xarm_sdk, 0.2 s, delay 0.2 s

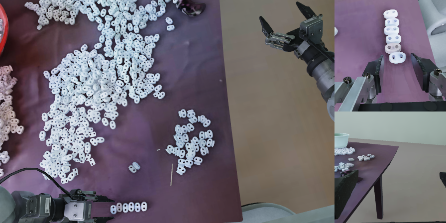R 546 -190 156, 95 18 -24, 19 -98 1, 100. L 178 318 11, -14 -67 -73, -98 20 1, 35. Camera 135 184 965, 26 -6 -96, -22 -97 0
right.set_servo_cartesian([545.6, -189.5, 156.4, 178.1, -76.0, 12.5])
right.set_gripper_position(850)
left.set_servo_cartesian([178.5, 318.1, 10.5, 179.2, -43.1, -101.0])
left.set_gripper_position(293)

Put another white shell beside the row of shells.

left.set_servo_cartesian([180.8, 321.6, 20.0, 179.2, -43.1, -100.9])
left.set_gripper_position(296)
